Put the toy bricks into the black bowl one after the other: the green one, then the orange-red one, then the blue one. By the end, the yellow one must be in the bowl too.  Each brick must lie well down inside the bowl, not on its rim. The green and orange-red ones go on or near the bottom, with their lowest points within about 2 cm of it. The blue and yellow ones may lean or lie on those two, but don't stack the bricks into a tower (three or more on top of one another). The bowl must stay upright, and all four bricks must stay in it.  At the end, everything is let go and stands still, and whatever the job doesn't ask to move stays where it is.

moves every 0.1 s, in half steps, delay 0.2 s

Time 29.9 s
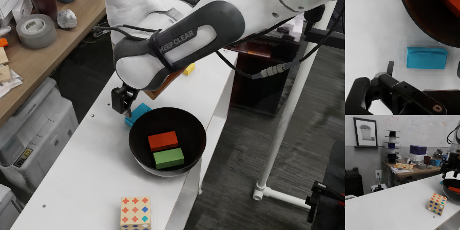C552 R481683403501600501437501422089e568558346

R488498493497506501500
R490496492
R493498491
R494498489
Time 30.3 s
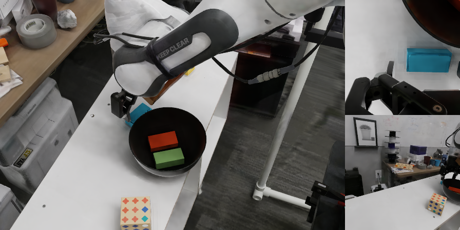C552 R480686403501600501436501423089e566560346

R495500491
R499500493
hold
hold
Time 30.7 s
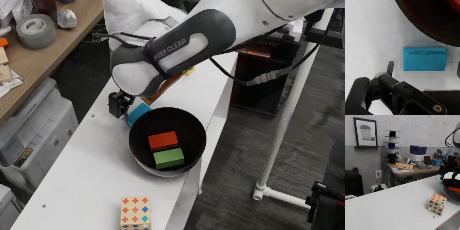C552 R479685402500600500435500424089e566560346

hold
hold
hold
hold
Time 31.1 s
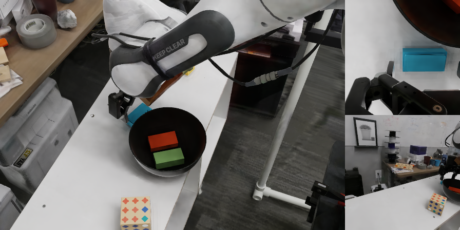C552 R479686402500600500435500424089e565560345

hold
R498510499
R497520501
R497530501
R496538500
